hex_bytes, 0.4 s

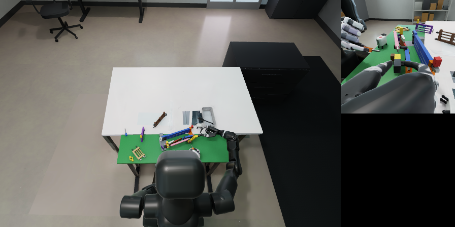R 237 1143 586, -92 25 -29, -29 4 96, 21, tips 2 92 166, 2 133 185, -10 96 122, -27 101 119, -48 106 117. L 173 1172 474, 0 42 91, 79 -55 26, 13, tips -4 107 162, -3 142 170, 7 110 114, 24 113 115, 42 111 114. Camera 1249, 1 83 56, 100 -1 0

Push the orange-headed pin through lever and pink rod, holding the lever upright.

7C7808878800800800B96800800800800800800800800800800800800800800800800800800800800800FFF800800800800800800800800800800800800800800800
